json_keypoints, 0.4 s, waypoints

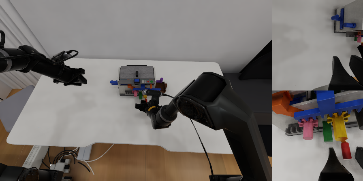R 357 -45 50, 70 21 -68, 4 -97 -26, 39. L 366 248 213, 27 -38 -88, 4 -91 41, 22. Camera 22 -2 684, 54 2 -84, 3 -100 0
{"right": {"points": [272.5, -69.2, 131.5, 355.8, -16.3, 57.3, 357.9, -72.8, 42.4]}, "left": {"points": [333.8, 293.4, 319.1, 366.8, 228.2, 221.6, 365.0, 266.9, 204.3]}}

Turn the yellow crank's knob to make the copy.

{"right": {"points": [272.5, -69.3, 131.3, 355.8, -16.6, 56.9, 357.8, -72.6, 42.1]}, "left": {"points": [333.7, 298.7, 313.4, 367.5, 235.7, 214.8, 365.1, 273.7, 198.5]}}
